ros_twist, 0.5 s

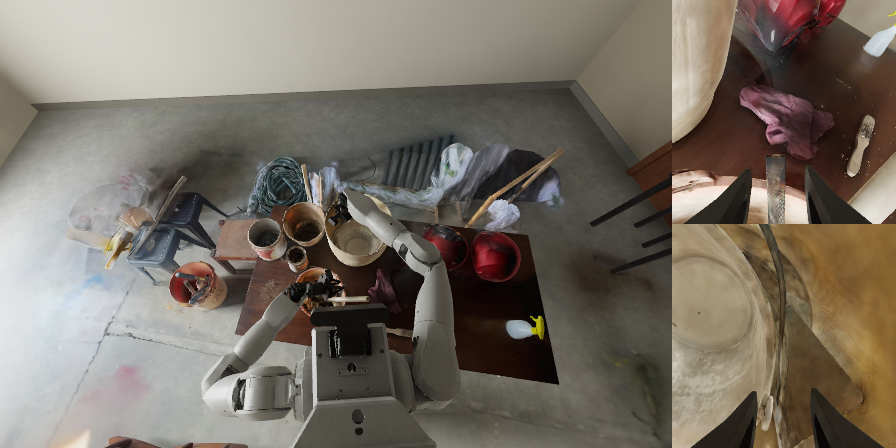R 735 -55 222, 1 2 -100, 75 66 2, 35. L 378 -3 229, 19 -88 -43, -90 -34 28, 35. Camera 48 35 1450, 47 -3 -88, -7 -100 0

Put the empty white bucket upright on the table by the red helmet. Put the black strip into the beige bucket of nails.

right_twist: {linear: {x: -0.005, y: -0.002, z: -0.064}, angular: {x: 0.00, y: 0.01, z: 0.01}}
right_gripper: {position: 0.000}
left_twist: {linear: {x: 0.003, y: -0.037, z: -0.037}, angular: {x: 0.00, y: 0.01, z: 0.01}}
left_gripper: {position: 0.000}
